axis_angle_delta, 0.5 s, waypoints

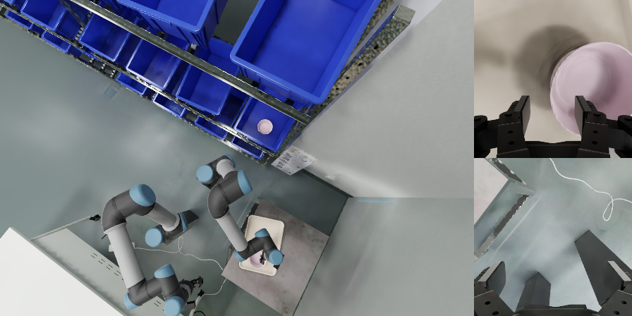R 335 -250 313, 4 0 -100, -67 -74 -3, 85. L 627 79 98, 2 -21 -98, 8 -97 21, 41. Camera 256 268 1509, -11 15 -98, 79 61 0

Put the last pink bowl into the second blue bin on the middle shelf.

right position: 0.0 0.0 0.0
left position: -0.2 -1.1 -5.5; rotation: 0.19 0.82 0.54 0.4; gripper: 4.0
